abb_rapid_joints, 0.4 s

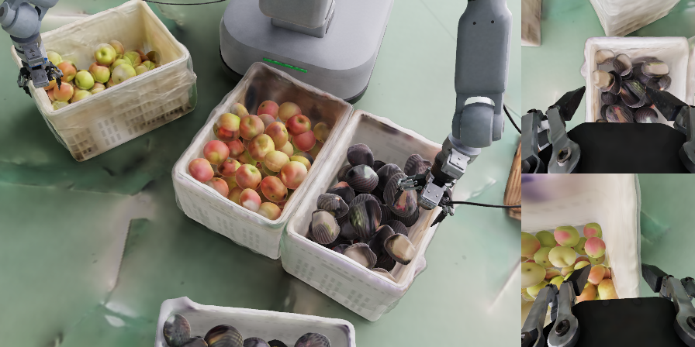R joints -140 -37 41 51 70 -9 -44, 457 -660 255, 6 -9 -99, 73 -68 10, 83. L joints 111 53 -20 -75 -128 21 30, 563 485 401, 34 -12 -93, -20 -98 6, 101. Camera 1193 262 1496, -48 -13 -86, -33 94 4
T_ROB_R: MoveAbsJ [-140.1,-37.3,41.0,51.3,69.6,-8.9,-44.0], vmax, fine, tool0;
T_ROB_R: g_MoveTo 83.5;
T_ROB_L: MoveAbsJ [111.1,53.5,-19.6,-75.1,-128.0,21.2,29.7], vmax, fine, tool0;
T_ROB_L: g_MoveTo 101.0;

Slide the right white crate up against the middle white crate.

T_ROB_R: MoveAbsJ [-142.1,-39.4,42.6,49.5,70.5,-7.8,-45.6], vmax, fine, tool0;
T_ROB_R: g_MoveTo 83.1;
